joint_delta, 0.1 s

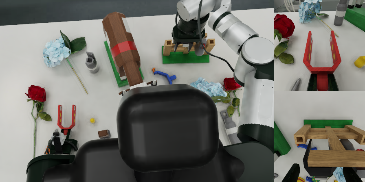R joints -89 -43 75 -50 -91 78 -58, 462 -197 198, -9 1 -100, -6 -100 0, 76. L joints 17 41 -37 -82 -123 41 -69, 163 309 44, 89 -9 -45, -9 -100 3, 16. Camera 60 26 1192, 22 -2 -98, -8 -100 0

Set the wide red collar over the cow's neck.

R494445495407496515543501 L538438605405615472573484
